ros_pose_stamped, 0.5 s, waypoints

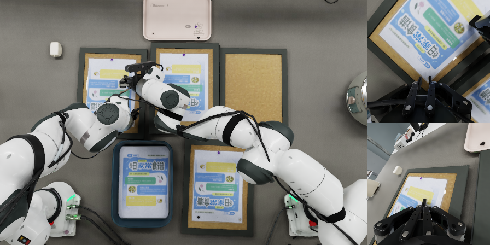R 518 248 28, 39 59 -71, 31 -81 -50, 0. L 313 230 33, -1 1 -100, 71 -71 -1, 26. Camera 209 -1 1267, 9 0 -100, 0 -100 0
right_pose: {position: {x: 0.5177, y: 0.2475, z: 0.0280}, orientation: {x: -0.919, y: -0.091, z: -0.243, w: 0.298}}
right_gripper: {position: 0.0004}
left_pose: {position: {x: 0.3135, y: 0.2299, z: 0.0334}, orientation: {x: -0.924, y: -0.383, z: 0.003, w: 0.004}}
left_gripper: {position: 0.0259}

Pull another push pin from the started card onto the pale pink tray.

right_pose: {position: {x: 0.5175, y: 0.2464, z: 0.0180}, orientation: {x: -0.920, y: -0.092, z: -0.242, w: 0.294}}
right_gripper: {position: 0.0000}
left_pose: {position: {x: 0.3194, y: 0.2248, z: 0.0237}, orientation: {x: -0.923, y: -0.384, z: 0.000, w: -0.001}}
left_gripper: {position: 0.0260}
